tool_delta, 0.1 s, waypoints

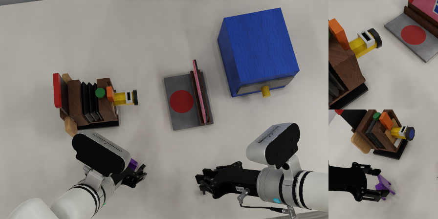R 80 790 77, -66 73 16, 67 48 57, 16. L -77 858 114, 27 87 42, 85 0 -53, 58. Camera 921, 0 97 26, 100 0 0

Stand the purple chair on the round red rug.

R500500500500500500499 L502500507500501500462
